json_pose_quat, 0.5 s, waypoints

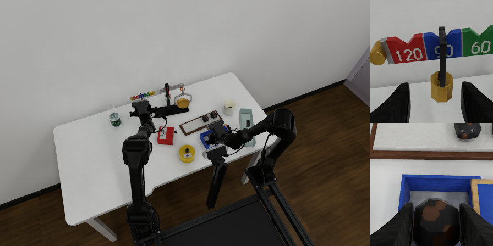R 264 -168 91, 69 3 -73, 5 -100 0, 33. L 563 115 157, 96 -14 -26, -14 -99 0, 39. Camera -316 243 1181, 53 -23 -81, -40 -92 0
{"right": {"position": [0.264, -0.168, 0.091], "rotation": [0.010, -0.929, -0.021, -0.370], "gripper": 0.033}, "left": {"position": [0.563, 0.115, 0.157], "rotation": [0.044, 0.791, -0.057, 0.608], "gripper": 0.039}}

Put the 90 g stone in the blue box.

{"right": {"position": [0.261, -0.172, 0.090], "rotation": [0.005, -0.929, -0.018, -0.368], "gripper": 0.022}, "left": {"rotation": [0.044, 0.791, -0.057, 0.607], "gripper": 0.040}}
